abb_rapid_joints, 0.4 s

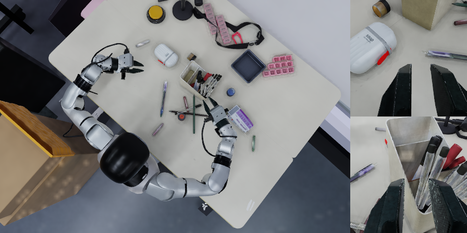R joints -55 -56 51 20 60 -1 46, 362 -67 142, 34 91 -25, 94 -34 6, 20. L joints -9 71 9 -1 -43 27 -57, 299 226 133, 55 -66 -51, -77 -64 1, 16. Camera 138 -98 1328, 8 8 -99, 63 -77 -1
T_ROB_R: MoveAbsJ [-55.1,-56.4,50.7,19.6,59.8,-1.0,46.4], vmax, fine, tool0;
T_ROB_R: g_MoveTo 20.4;
T_ROB_L: MoveAbsJ [-8.9,70.7,9.4,-1.2,-43.0,26.8,-57.4], vmax, fine, tool0;
T_ROB_L: g_MoveTo 16.2;

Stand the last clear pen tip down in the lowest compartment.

T_ROB_R: MoveAbsJ [-63.6,-56.4,56.9,20.1,47.9,0.0,54.5], vmax, fine, tool0;
T_ROB_R: g_MoveTo 21.9;
T_ROB_L: g_MoveTo 15.9;
